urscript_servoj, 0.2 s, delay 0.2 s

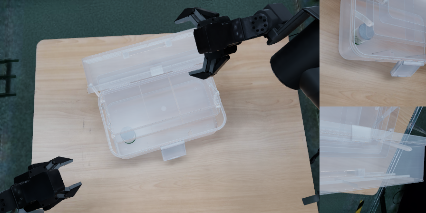R joints -31 -35 40 -95 8 5 63, 460 -50 281, 10 71 -69, 90 23 36, 107. L joints 52 45 5 -134 -12 20 -39, 206 215 180, 32 -51 -80, -93 -33 -16, 49. Camera 149 11 965, 26 -1 -97, -5 -100 0
servoj([-0.5416, -0.6157, 0.7053, -1.6630, 0.1334, 0.0937, 1.1011]) # right
rq_move(0) # right
servoj([0.9028, 0.7852, 0.0904, -2.3392, -0.2075, 0.3423, -0.6797]) # left
rq_move(138) # left

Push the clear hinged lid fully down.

servoj([-0.3844, -0.7042, 0.6888, -1.7529, 0.2169, -0.0460, 0.8830]) # right
rq_move(134) # left
